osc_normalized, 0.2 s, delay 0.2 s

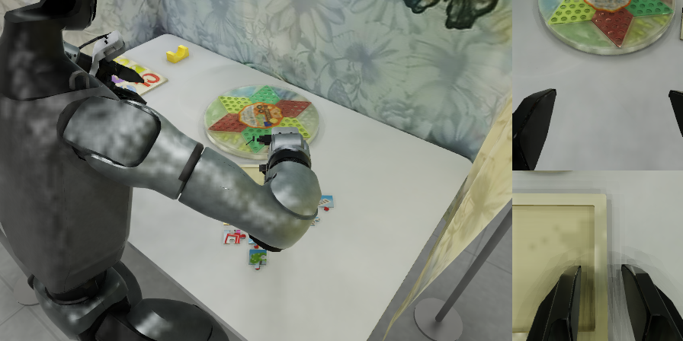R 301 -142 14, 44 35 -83, 62 -78 -1, 27. L 233 187 127, 65 -48 -58, -59 -81 1, 81. Camera -156 -451 579, 55 46 -70, 64 -77 0

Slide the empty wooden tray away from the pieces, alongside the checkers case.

[0.001, -0.003, -0.001, 0.003, 0.001, 0.003, 1.00, 0.000, 0.000, 0.000, 0.000, 0.000, 0.000, -1.00]
